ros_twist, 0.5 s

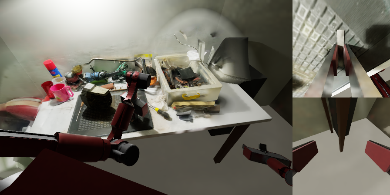R 632 -416 -87, 75 1 -66, 3 -100 1, 92. L 574 268 14, 1 -1 -100, -33 -94 0, 10. Base. Head 18 42. Camera 87 16 672, 69 25 -68, 32 -95 -3

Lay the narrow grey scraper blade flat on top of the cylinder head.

right_twist: {linear: {x: 0.000, y: 0.000, z: 0.000}, angular: {x: 0.00, y: 0.00, z: 0.00}}
right_gripper: {position: 0.092}
left_twist: {linear: {x: -0.003, y: 0.023, z: 0.072}, angular: {x: 0.02, y: 0.00, z: 0.30}}
left_gripper: {position: 0.000}
cmd_vel: {linear: {x: 0.000, y: 0.000}, angular: {z: 0.000}}
head: {pan: 0.00, tilt: 0.00}
